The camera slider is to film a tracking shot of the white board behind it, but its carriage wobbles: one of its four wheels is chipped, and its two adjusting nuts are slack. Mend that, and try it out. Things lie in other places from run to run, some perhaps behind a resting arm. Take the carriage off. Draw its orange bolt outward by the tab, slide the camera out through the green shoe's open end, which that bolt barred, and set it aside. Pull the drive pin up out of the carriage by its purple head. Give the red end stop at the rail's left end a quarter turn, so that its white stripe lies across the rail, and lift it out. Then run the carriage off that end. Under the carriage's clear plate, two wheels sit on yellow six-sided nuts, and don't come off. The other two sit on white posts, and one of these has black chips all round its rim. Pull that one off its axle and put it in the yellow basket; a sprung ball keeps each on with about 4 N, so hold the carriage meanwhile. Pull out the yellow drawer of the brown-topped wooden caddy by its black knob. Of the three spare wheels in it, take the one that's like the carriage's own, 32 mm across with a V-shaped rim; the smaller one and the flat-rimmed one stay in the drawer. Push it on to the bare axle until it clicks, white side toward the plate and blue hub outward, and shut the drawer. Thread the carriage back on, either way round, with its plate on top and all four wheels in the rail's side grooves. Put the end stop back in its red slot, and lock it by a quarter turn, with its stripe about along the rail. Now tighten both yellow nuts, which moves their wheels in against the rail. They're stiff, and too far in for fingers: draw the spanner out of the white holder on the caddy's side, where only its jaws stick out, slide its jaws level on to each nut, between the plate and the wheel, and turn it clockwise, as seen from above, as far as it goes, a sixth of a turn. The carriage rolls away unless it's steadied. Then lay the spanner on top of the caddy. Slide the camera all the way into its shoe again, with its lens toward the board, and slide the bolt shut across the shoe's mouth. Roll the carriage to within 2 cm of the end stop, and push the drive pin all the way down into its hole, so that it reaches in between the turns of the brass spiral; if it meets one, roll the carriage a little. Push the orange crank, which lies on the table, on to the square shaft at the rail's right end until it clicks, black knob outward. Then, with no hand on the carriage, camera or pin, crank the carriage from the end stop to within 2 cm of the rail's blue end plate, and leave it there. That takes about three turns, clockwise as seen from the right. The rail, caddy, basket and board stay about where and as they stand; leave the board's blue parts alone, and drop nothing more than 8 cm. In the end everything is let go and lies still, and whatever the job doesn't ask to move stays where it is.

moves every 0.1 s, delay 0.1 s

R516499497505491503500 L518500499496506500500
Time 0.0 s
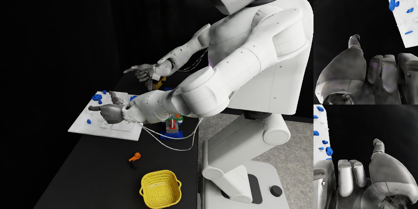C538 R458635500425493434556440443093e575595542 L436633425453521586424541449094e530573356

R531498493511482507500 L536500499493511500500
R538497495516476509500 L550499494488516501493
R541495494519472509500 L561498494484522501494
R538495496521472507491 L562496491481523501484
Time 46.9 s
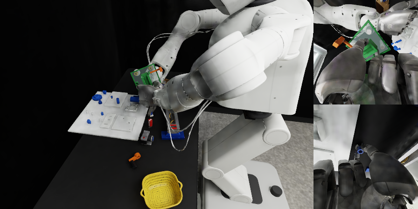C538 R490678458492600503552501585017e540568504 L488619436506536593407535492036e535546339

R500501500501500500515
hold
hold
hold
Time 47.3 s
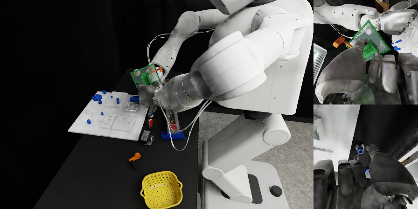C538 R490679458492600504552500586033e540564505 L488619436506536593407535492036e535546339

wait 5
R502485505
R505470509501501500500
R519461518504504500500
R536458524506505499500e510445535
R547465524505505499509e516453537
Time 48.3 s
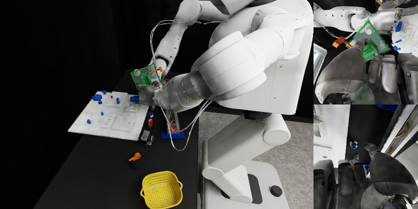C538 R498666463494599509554496584033e540552510 L488619436506536593407535492036e535546339

R555474520504505500509
R560487518502505502508
R562496516500505503505
R556512512498505503500
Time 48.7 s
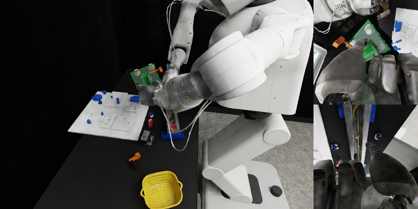C538 R523657471494599514560493580044e546538521 L488619436506536593407535492036e535546339

R548525509496505504500
R531529506497504503500
R514529502497502501500e502537517
R505516500e505524516
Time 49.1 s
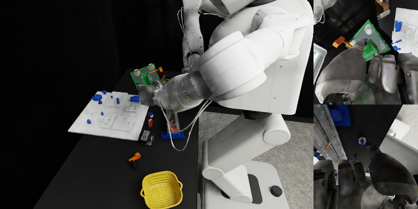C538 R540669474489599509565500576045e547545526 L488619436506536593407535492036e535546339

R503504501
hold
hold
hold
R500510500500500500483
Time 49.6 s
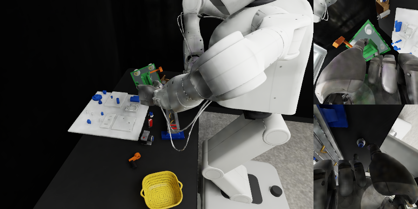C538 R540670474489599509565500576045e548550529 L488619436506536593407535492036e535546339

R501519499500500500483
R502520498500501500494e504524508
R501518499e507524511
R501510500500501500472
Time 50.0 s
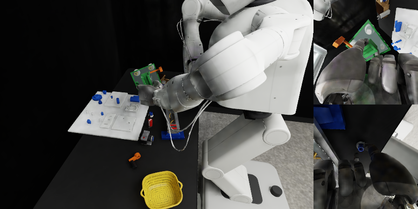C538 R541677474489599509565500576030e548557530 L488619436506536593407535492036e535546339

R501502500500500500472
R499500500500500500488
R500500500500500500488
R500500500500500500488
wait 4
R500488500
R500475500
